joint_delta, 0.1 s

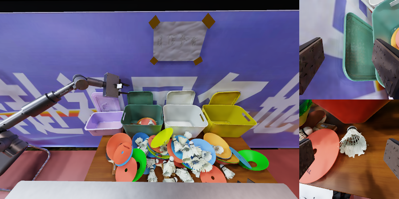R joints 61 -45 -134 -91 61 -41 12, 246 -519 84, 80 33 -50, 20 -93 -30, 78. L joints 46 71 -66 -93 -60 50 59, 711 174 402, 51 -67 -53, -72 -1 -69, 52. Torso joints 284. Base. Camera 78 0 793, 79 1 -61, 1 -100 -1

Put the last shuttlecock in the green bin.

R522480492532484480513493 L500500500500500500500499 B500500500
